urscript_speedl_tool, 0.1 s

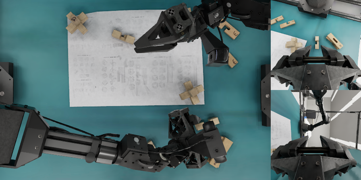R 11 465 102, -87 0 -49, -1 -100 0, 48. L 185 637 -93, 66 72 23, 33 0 -95, 39. Camera 698, 0 100 2, 100 0 0

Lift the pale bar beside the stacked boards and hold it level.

speedl(in_tool([0.000, 0.000, 0.000, 0.00, 0.00, 0.00]), a=5) # right
rq_move(61) # right
speedl(in_tool([0.000, 0.000, 0.000, 0.00, 0.00, 0.00]), a=5) # left
rq_move(96) # left
